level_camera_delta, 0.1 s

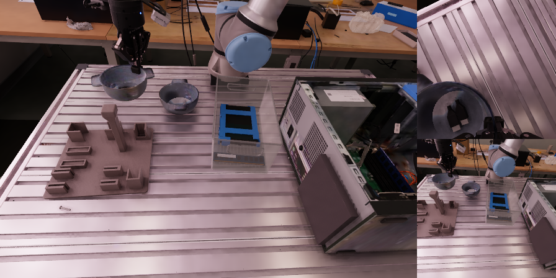R -185 335 583, -1 100 -4, 41 4 91, 6. Camera 466, 4 73 68, 100 -5 0

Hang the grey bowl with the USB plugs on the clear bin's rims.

R562481470500510500495
